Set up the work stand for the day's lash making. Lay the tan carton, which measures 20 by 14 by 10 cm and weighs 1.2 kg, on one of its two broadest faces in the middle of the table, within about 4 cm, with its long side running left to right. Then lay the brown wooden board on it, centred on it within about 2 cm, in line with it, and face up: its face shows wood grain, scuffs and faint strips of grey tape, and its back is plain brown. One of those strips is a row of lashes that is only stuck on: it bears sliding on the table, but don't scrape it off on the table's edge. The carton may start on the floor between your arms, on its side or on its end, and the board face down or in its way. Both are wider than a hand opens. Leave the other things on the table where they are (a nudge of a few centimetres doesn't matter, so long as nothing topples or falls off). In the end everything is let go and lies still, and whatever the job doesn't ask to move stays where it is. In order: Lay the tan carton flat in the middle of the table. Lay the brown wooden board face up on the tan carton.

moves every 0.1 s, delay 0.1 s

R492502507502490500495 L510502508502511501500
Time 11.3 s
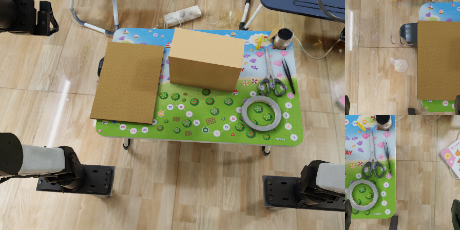C567 R592616340503589545600499494098 L416616352503589546600501492098

R484505515505480500495 L519505515504521502500
R471516521505468501482 L536515525504535502481
R461525525505459502485 L550524532504545502481
R455533526503454503476 L560533535503551501475
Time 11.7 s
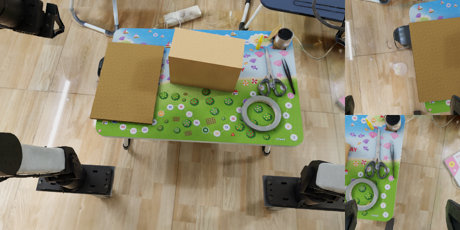C567 R587621344493589546599500516079 L424620357513589545594503467080

R453537526503453504484 L563536535504552501485
R452539526503452505476 L566537533505553500478
R451539524504452505484 L568538532507553499485
R452538523504454506478 L567539529508551498478
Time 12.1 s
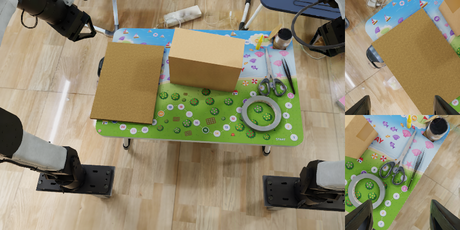C567 R573638353468589533578505562045 L446636367534589530560504420048

R453538521504456507486 L566540526508549498486
R454539519504458507477 L565541522508547497478
R454541517503460508484 L565543520508546496485
R457539513502464508482 L560540517508541495484
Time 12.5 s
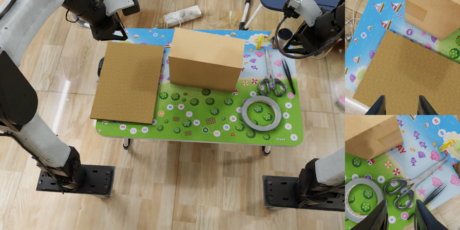C567 R562650359456587519552508585020 L463650372544589515524505403023

R460537511501468508490 L555535516509537494491
R465529509502474507495 L547528513508531494495
R468522510502478507500 L542524511507527494500
R475513507501485506500 L531518506503518495500
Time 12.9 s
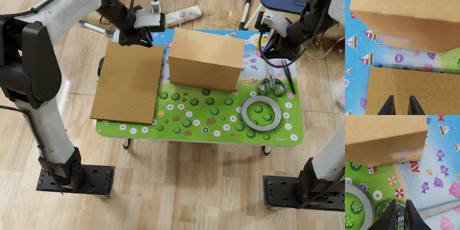C567 R553665363449586504526511596010 L478663376548587504492509401015

R481508505499491505500 L522514502499511497500
R487501501498495504500 L513506499498506497500
R490497499498497504500 L509500499499504497500
R492495499498498504500 L507498497498503497500
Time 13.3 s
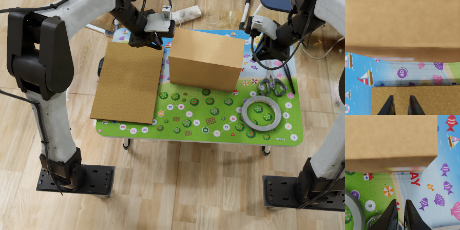C567 R549668365448585501520510597010 L482667377549587501484510402015

R493495497498498504500 L507498496498503497500
R493495497498498504500 L507498496498502497500
R493495497498498503500 L506499495498502497500
R494496497498499503500 L505500496498502497500
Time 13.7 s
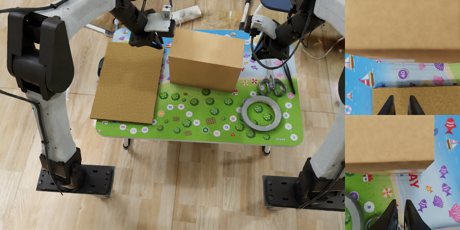C567 R549667365447585502519510598010 L482667377550587501484510402015

R496498496497499502500 L504500497498501498500
R498500496 L502501498
R500500497 L501501498
hold
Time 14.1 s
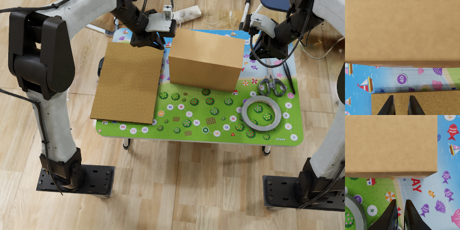C567 R548667364445583499518513598010 L484667376552586499483510402015

hold
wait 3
R494500502 L506500499
R487500503 L514500499500501501500
R477498505502501502500 L524498498500502498500
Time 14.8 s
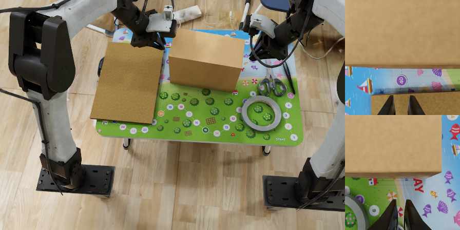C567 R545666364445583498516513598010 L486667375552585498481510402015

R470495509503501504500 L530496498500501496500
R470491511504501509500 L530491498499501491500
R472487512504500512500 L529486499500502487500
R466481512506498517500 L537480498501505482500
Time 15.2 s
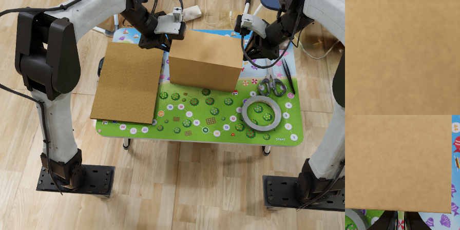C567 R542666364445583498517514598010 L490667374552585497480508402015

R459475514508496522500 L545474496501508478500
R454470515510495526500 L550468495502510474500
R450464515512493529500 L556461494503512470500
R449461517515493529500 L557457496507512469500
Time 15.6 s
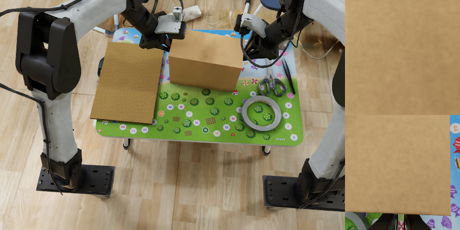C567 R541666364444583498518515597010 L490667374553585496481507402015

R448457519519492530500 L558453499511512468500
R446453519525492529500 L559447499518512467500
R445449517530491528500 L559442497523512466500
R444443513536489526500 L558435493529513466500
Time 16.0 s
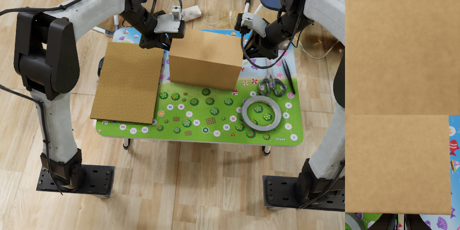C567 R541666365442582504519509598010 L490667375557582501483513402015

R442437511540488525500 L557429490533513467500
R440429507546487523500 L555421485538514468500
R439422502550486521500 L555414481543514469500
R439416495554486521500 L554408476547514469500
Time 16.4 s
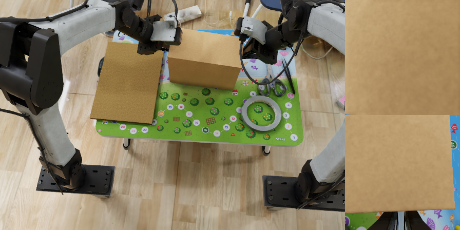C567 R540664363445580525518482597010 L489664371561576521486536408015

R440412492557486521500 L554403473550514468500
R441409487559486521500 L552400468553514467500
R442405485561486522500 L550397466555513467500
R442415475554485523500 L548412456546515469500
